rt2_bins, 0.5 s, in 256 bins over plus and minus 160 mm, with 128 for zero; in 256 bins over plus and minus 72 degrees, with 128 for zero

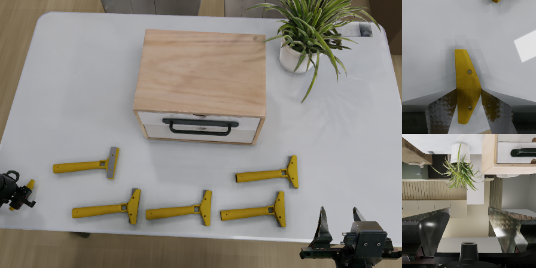R 264 -276 325, 97 0 -25, 0 100 1, 59. L 358 504 31, 1 0 -100, -49 -87 0, 29. Camera 154 -14 969, 39 1 -92, 1 -100 -1

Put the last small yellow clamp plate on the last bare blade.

0 128 128 128 128 128 128 75 131 118 146 128 129 117 199
